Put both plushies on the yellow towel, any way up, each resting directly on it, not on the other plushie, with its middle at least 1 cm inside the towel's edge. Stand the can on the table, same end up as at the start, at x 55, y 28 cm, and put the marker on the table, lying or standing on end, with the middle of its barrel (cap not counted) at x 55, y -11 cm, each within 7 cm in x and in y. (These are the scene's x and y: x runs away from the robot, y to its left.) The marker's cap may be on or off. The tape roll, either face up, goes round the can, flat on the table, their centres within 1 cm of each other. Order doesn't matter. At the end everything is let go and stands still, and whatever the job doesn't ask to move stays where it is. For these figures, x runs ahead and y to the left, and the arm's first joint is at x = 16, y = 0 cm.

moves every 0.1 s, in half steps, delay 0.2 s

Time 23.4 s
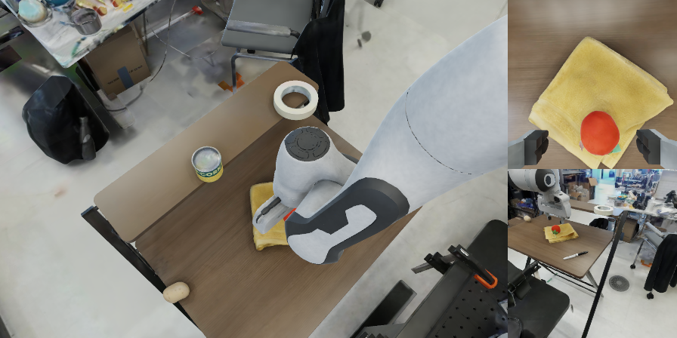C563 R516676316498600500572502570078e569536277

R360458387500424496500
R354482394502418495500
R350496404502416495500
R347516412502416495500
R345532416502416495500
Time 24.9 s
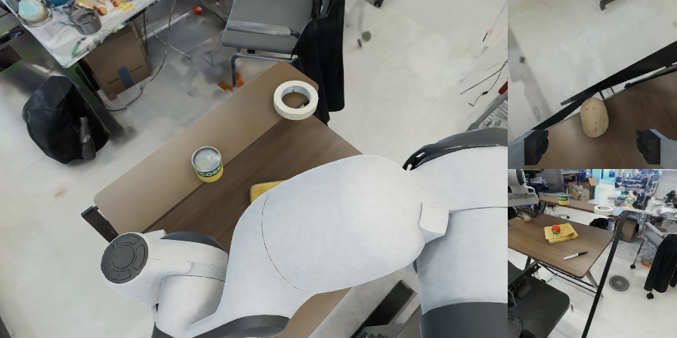C563 R454687273499600498471502596078e546562264

R497494503505498498500
R499492503505498496500
R498492501505498496500
R500492500505498496500
R500492500505498496500
R500494500505498496500
R500494500505498496500
R500494500505498496500
R500494500505498496500
R502494499505498496500
R500494500505498496500
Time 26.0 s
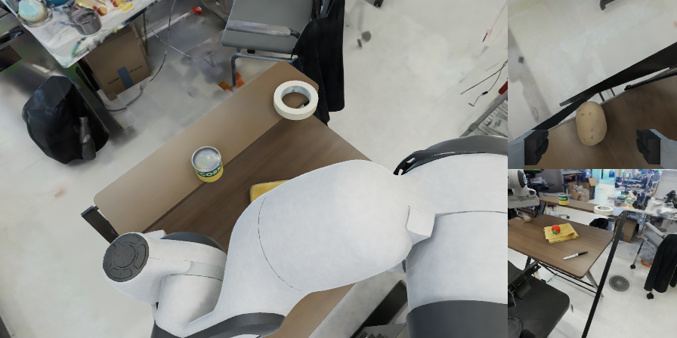C563 R453688273499600498471502596078e546565265

R500494500
R501496502
R503496503
R503498503
R503498503
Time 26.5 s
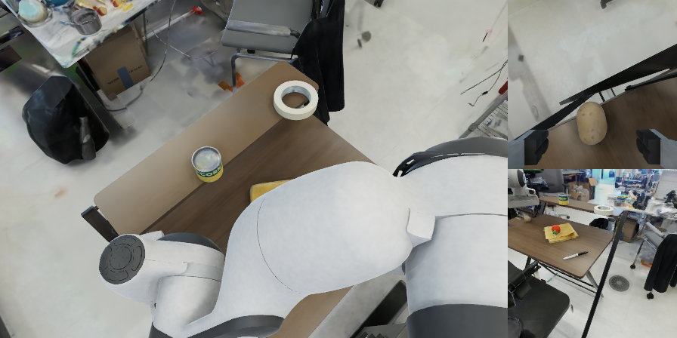C563 R453688273500600499470501595078e545565264

R503496501
R503496501
hold
R503496501
R503496501
R504522498504508498500
R505548496502516499500
R504562494502516499500
R499570494501512502500
R493560494500510504500
R488546499498508505500
R487526501498508505500
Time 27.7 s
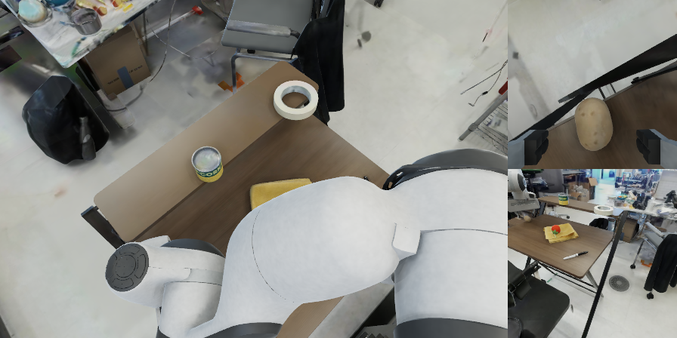C563 R455696272502600500473500596078e544569263

R487512501500506504500
R489504500500506504500
R491502500500506504500
R495504498500506504500
R495506498499506503500
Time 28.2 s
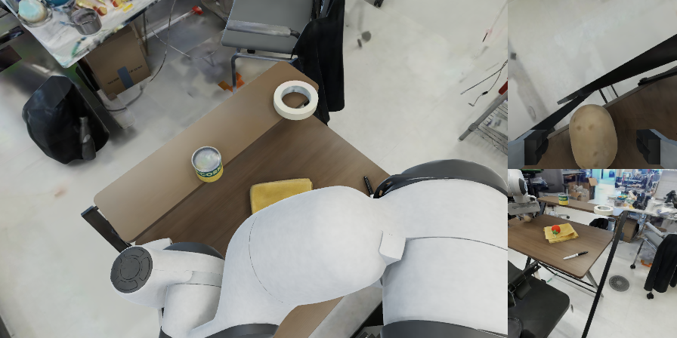C563 R454698273502600500474500596078e543573263

R495506498499506503500
R495506498499506503500
R497506497499506503500
R497506497499506503500
R497506497499506503500
R497506497499506503500
R495504498
R495504498
R495504498499504503495
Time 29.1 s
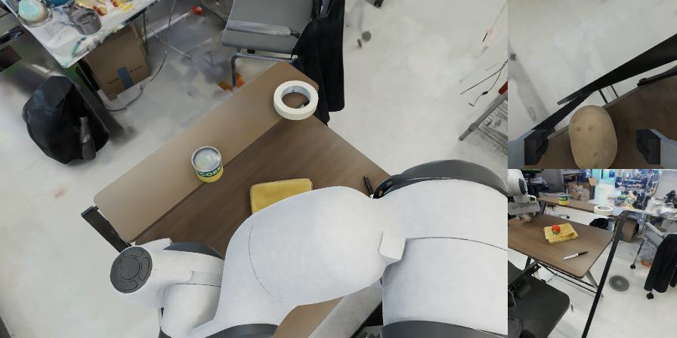C563 R454698273502600500474500597078e543573263

R497504497499504503495
R497506497499504503493
R497506497499504503493
R497506499499504503495
R497504499499504503493
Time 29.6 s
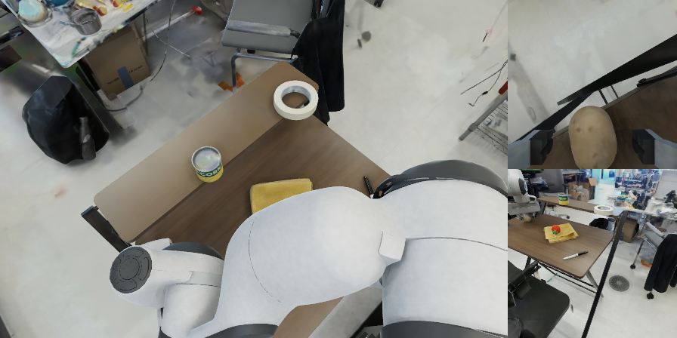C563 R454698273502600500474500597057e543573263

R497504499499504503493
R497504499499504503493
R497504499499504503493
R497504499499504503493
R497504499499504503493
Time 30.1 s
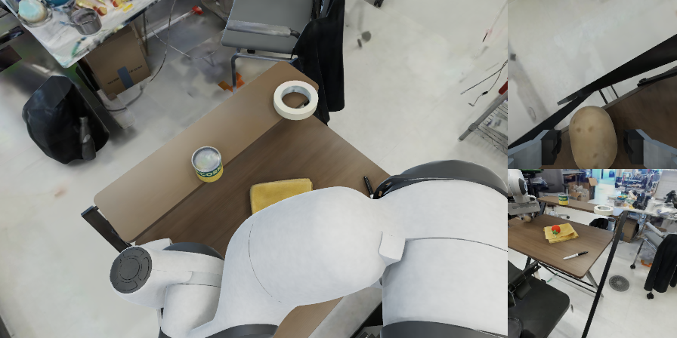C563 R454698273502600500475500597039e543573263

R497504499499504503493
R497504499499502503495
R499502498498500501493
R499500498498500501495
R499498498500500500495
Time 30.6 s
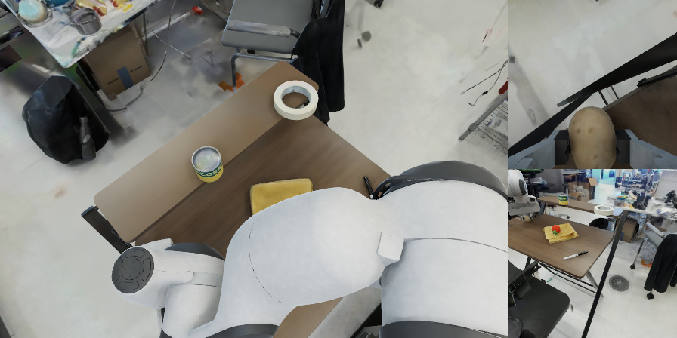C563 R454699273500600500476500597036e543573263

R504466498500502500506
R507432497
R540400511500506500500
R577376525499508498500
R620376554498514496500
R655386578496516495500
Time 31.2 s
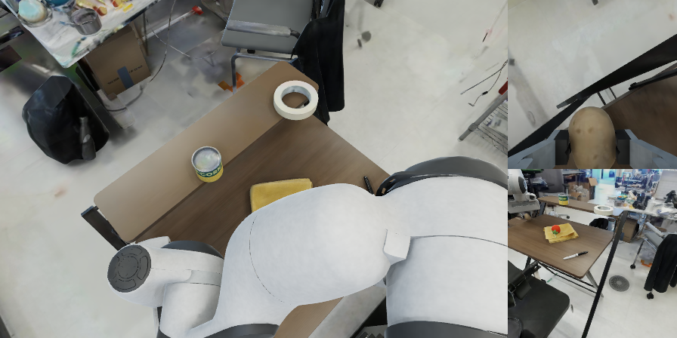C563 R453692274499600501478498598036e545567264

R673408598496520495500
R680428606496522495500
R676448606497522497500
R668460603495520498500
R659472602495518498500
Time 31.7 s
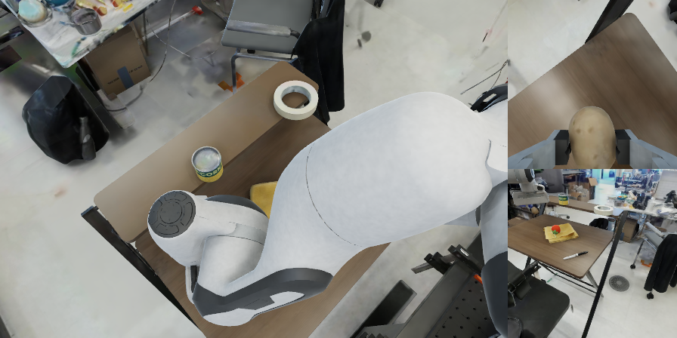C563 R477678294501600502492498600036e556548271

R652480606495516498500
R640496609496514500500
R629508609496512500500
R599526590496510500500
R571540571496506500500
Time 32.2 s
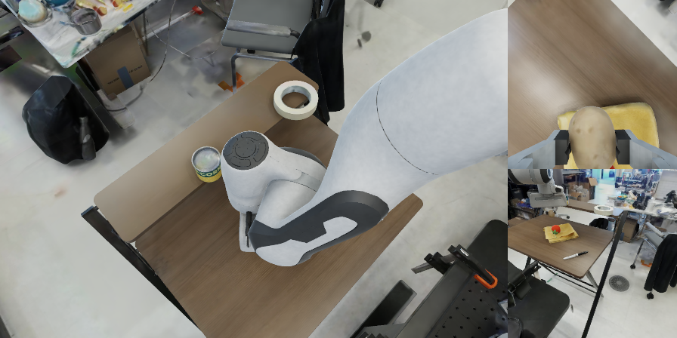C563 R502678318502600502506498600036e567541280

R534550537
R508560514495498502500
R495556498495496502500
R493548494495494502500
R493530494496494502500
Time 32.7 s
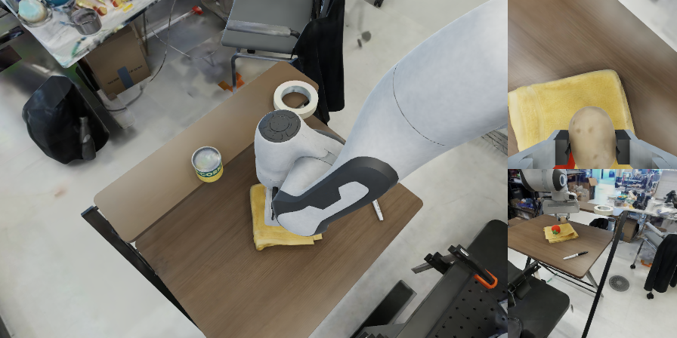C563 R512685329503600501512498599036e570545287

R496514495496494502500
R497504497498494501500
R498498496498494501500
R498498495498494501500
R499498494498494501500
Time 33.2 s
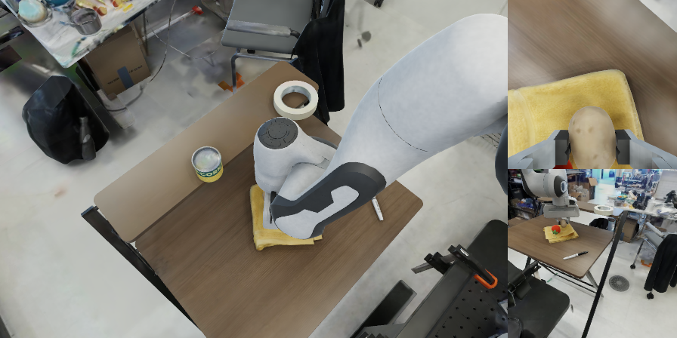C563 R511689329502600501512499599036e569549288

R501498493498494501500
R502500495498494501500
R502500495498494501500
R502500495498494501500
R504500494496494502500
R504500494496494500500
R504500494
R504500494497496499520
R504500494497498499520
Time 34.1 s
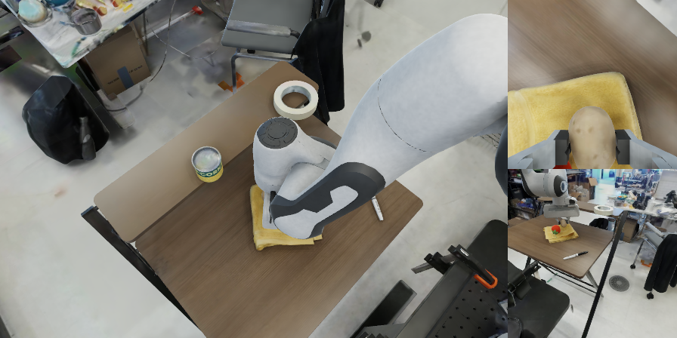C563 R510689329502600501510499599036e569549288

R504500494497498499514
R504500494
R504500494
R504500494
R504500494
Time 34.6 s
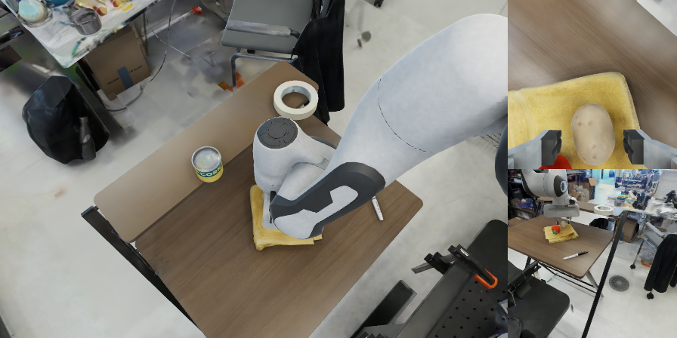C563 R510689329502600501510499599055e569549288

R504500494
R504456494
R505414496497502499500
R506364519500518500500
R511322539500534500500
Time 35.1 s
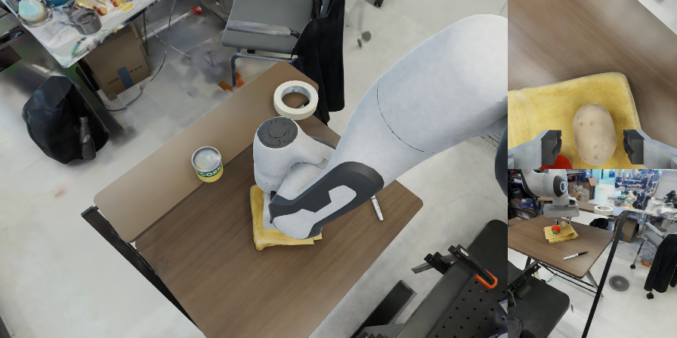C563 R510688328502600500510500600055e569547288

R519316577500554500500
R527328606500570500500
R533362634501580502500
R532396656501586502500
R526432672500584500500
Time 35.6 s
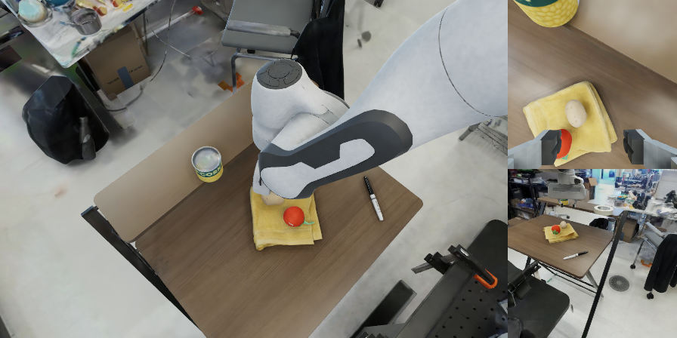C563 R511659343501600500538500592055e576535284

R520456679500582500500
R511488663500568500500
R505514649500556500500
R500542607499540498500
R496558574499528498500
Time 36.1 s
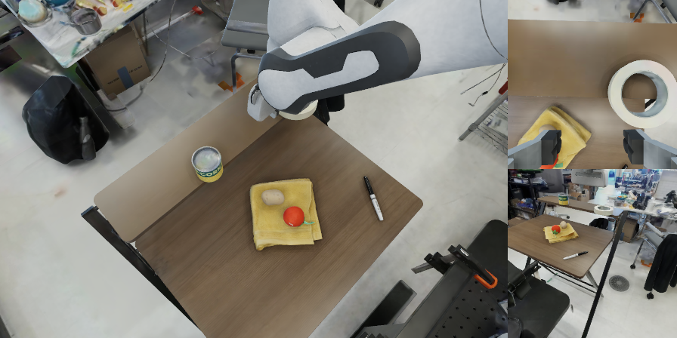C563 R516647372500600500574500567055e579538288

R495556544499518498500
R496546526500514500500
R499524518500512500500
R501506517502510499500
R501496517503510501500
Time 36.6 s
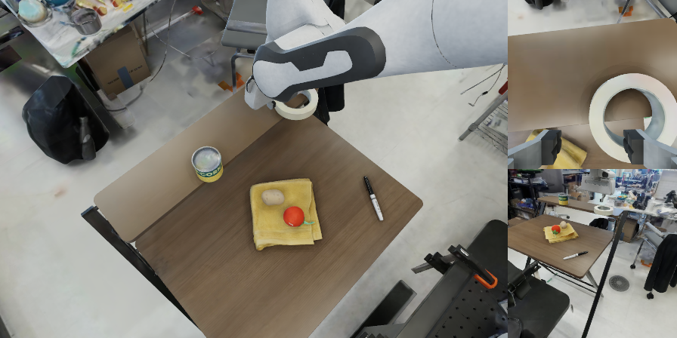C563 R516657379500600499580501560055e576548294

R501494517503510501500
R502494514502510499500
R504496514502508499500
R504498514502508499500
R505498511502508499500
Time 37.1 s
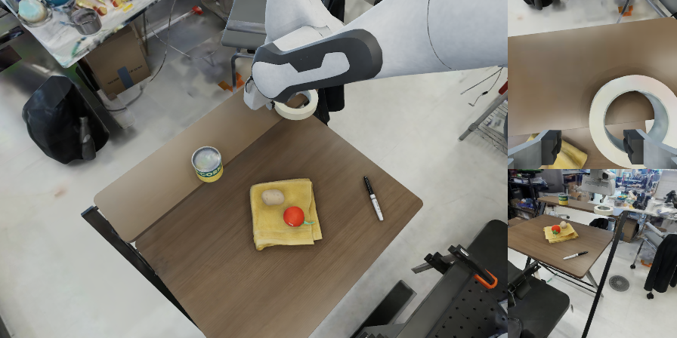C563 R515657379500600499580501560055e576549294

R505498511502508499500
R505498511502508499500
R505498511502508499500
R505498511502508499500
R505498511502508499500
R505498511
R504500509
R503500507
R502502505
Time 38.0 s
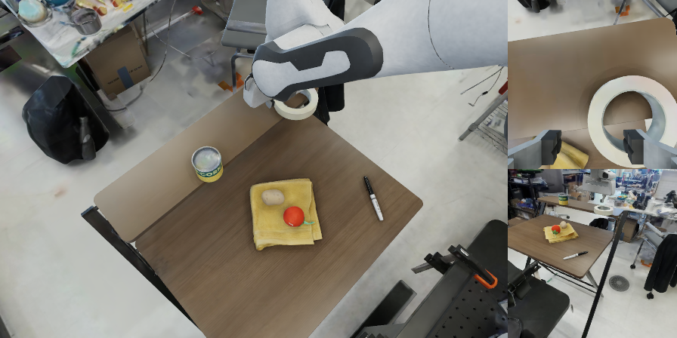C563 R515656380500600500582501557055e576549295

R502502505
R502502505
R502502505
R504502505
R503502503
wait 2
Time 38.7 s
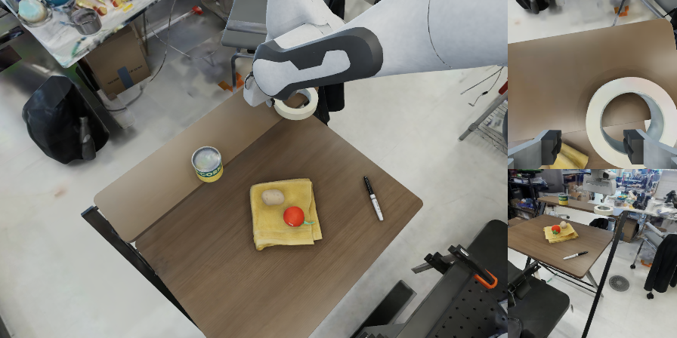C563 R516657381500600500582501557055e576549295

hold
hold
R499524498500498500495
R498550496500498500495
R498562496
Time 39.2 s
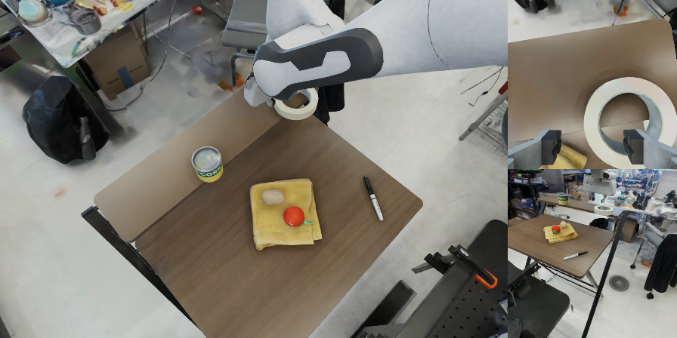C563 R516657381500600500582500557053e576550295

R496568502501500502505
R495554504
R494536507
R494516507
R494504507
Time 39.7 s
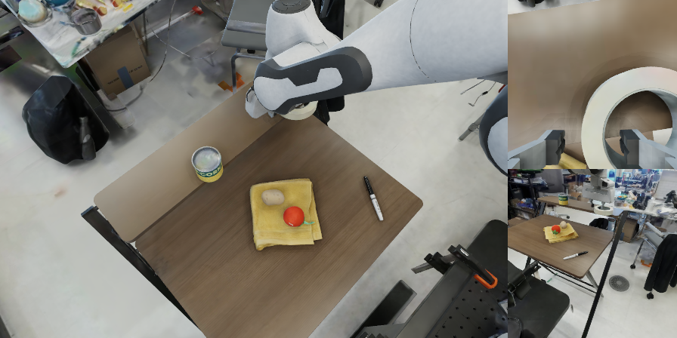C563 R516668380501600499582500557049e575555297

R496498506
R495496504
R497498503
hold
hold
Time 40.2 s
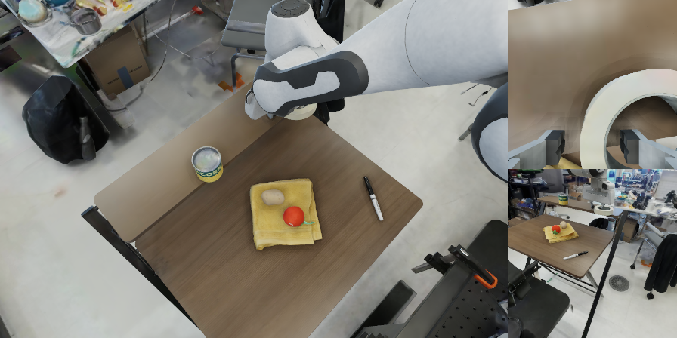C563 R516668380501600499582500557049e575556297

R498500501501500502493
R498500501501500502493
R498500501501500502486
R500500500501500502486
R500500500501500502486
R500500500501500502488
R500502500501500502493
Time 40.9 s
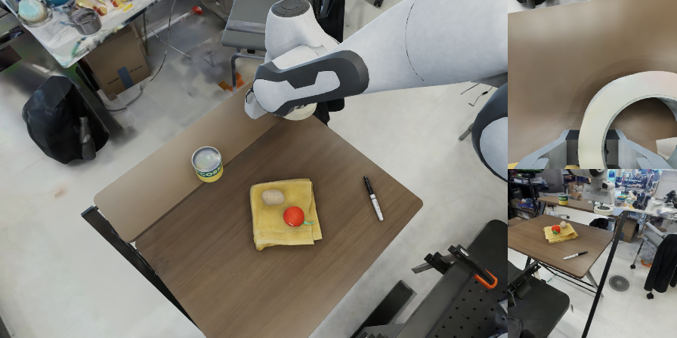C563 R516668381500600499582500557021e575556297

R499502498500500500488
R499502498500500500493
R499502498500500500493
R498472496500500500493
R499442492
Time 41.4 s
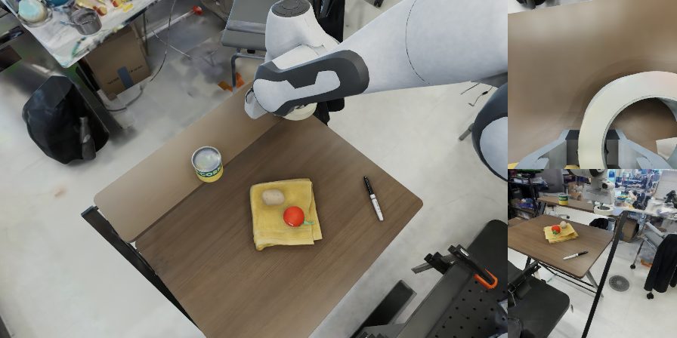C563 R516668381500600499582500557020e575556297

R492426451500498500490
R487414407500496500490
R485424353499494498490
R486440316498492496490
R490460294500490496490
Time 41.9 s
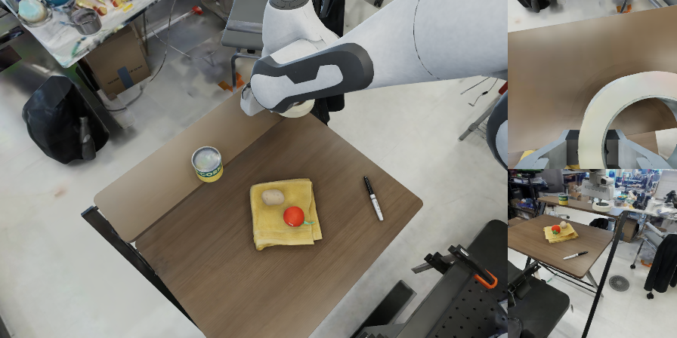C563 R512661375499600500582501558020e575549293

R496474289500490496490
R501486294501490497490
R503492300501490497490
R506498307502488499490
R504502312504488498490
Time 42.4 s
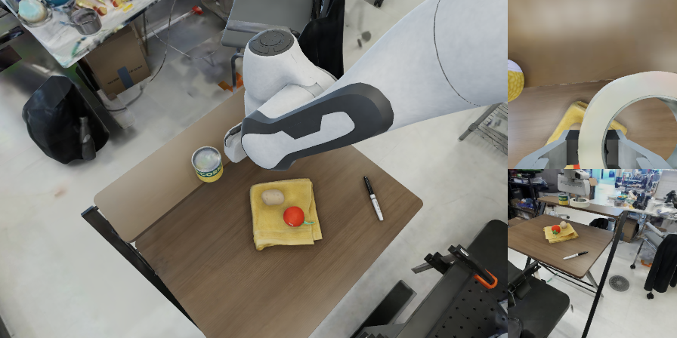C563 R505659340500600498578501563020e573535280

R503506315504488498490
R502512317504490498490
R499518319502490499490
R498524324502490499490
R499532330502488499490
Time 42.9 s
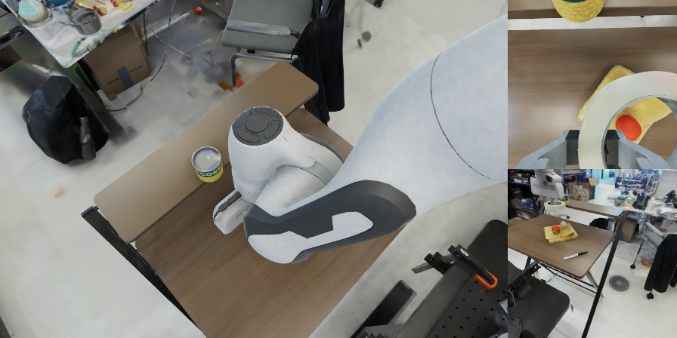C563 R500664305501600499573501569020e569529268

R499540334502490499490
R497554341502490499490
R494570347502490499490
R493594365502492499490
R494612382504492500490
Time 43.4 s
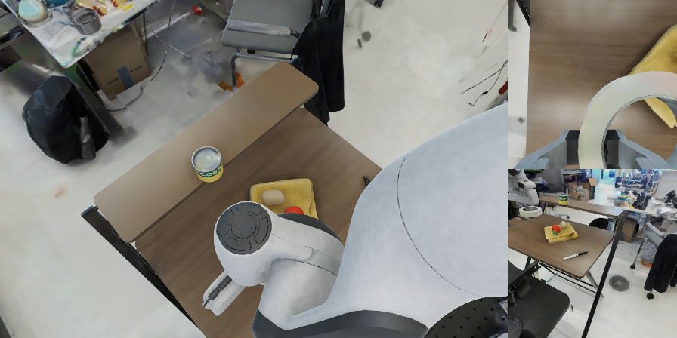C563 R496672272501600498568501574020e562531258

R496616423504494500490
R497614458504496500490
R494594492
R494576511
R494554520
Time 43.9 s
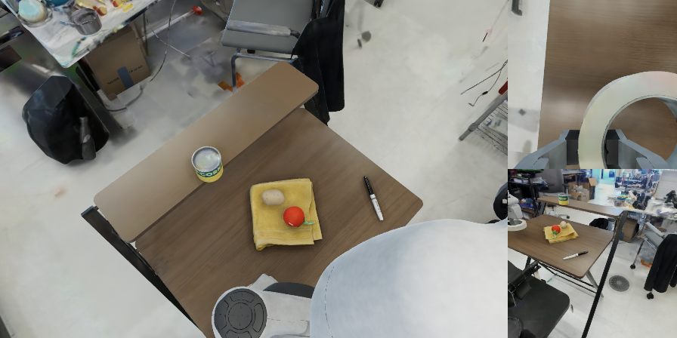C563 R496691253501600497565501576020e551542251

R496540519
R498522514
R499510512
R500502511
R500498511
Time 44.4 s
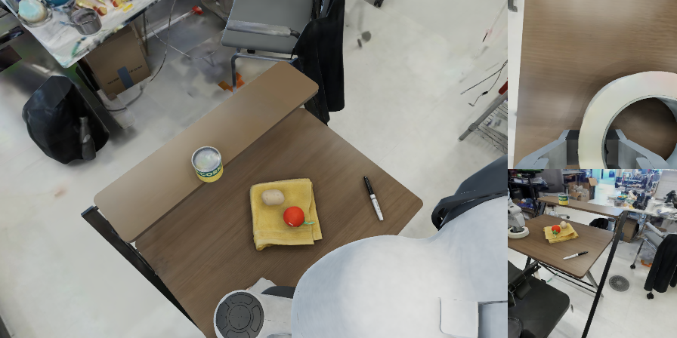C563 R495700254501600497565501576020e546551251

R502498510
R503498512
R505500511
R505500511
R505500511
R505500511
R505500511
R504500509
R504498505
R502498499
hold
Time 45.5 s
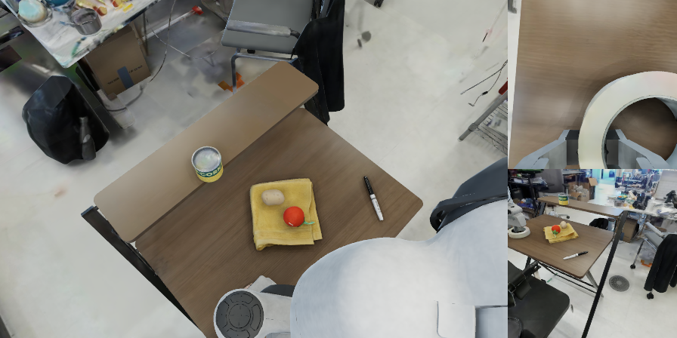C563 R495700256501600499565500576020e546551251

hold
hold
hold
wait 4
R504498500500500500527
R504498500500500500527
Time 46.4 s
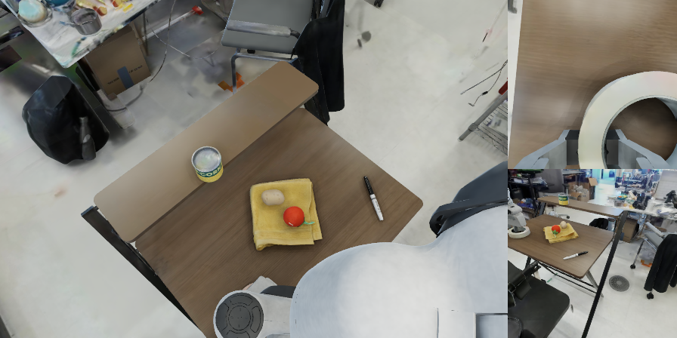C563 R495700255501600499565500576020e546551250

R503498501500500500522
hold
hold
hold
hold
